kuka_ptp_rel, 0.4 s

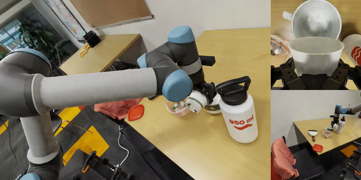R joints -223 -50 82 -116 -93 -28, 586 -373 134, -10 3 -99, -26 -97 0, 76. Camera 199 -628 655, 45 69 -56, 47 -72 -51

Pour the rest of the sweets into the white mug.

PTP_REL {A1 0.01, A2 0.15, A3 -0.26, A4 0.28, A5 -0.06, A6 0.01}
GRIP(75.6)
